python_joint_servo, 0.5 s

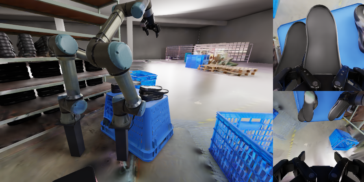R joints -110 -59 -79 -89 90 17, 254 -461 1052, 65 -23 -72, 52 83 20, 88. L joints -118 -90 -110 -57 84 -155, 386 -172 605, 15 -21 -97, -80 -60 1, 84. Camera -783 -431 920, 94 10 -32, 10 -99 -1
right.servo_j([-1.928, -1.022, -1.371, -1.555, 1.570, 0.295])
right.gripper.move(0.088)
left.servo_j([-2.063, -1.570, -1.920, -0.999, 1.461, -2.707])
left.gripper.move(0.084)

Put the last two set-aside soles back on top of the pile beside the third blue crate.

left.servo_j([-1.930, -1.548, -1.935, -1.018, 1.423, -2.516])
left.gripper.move(0.049)
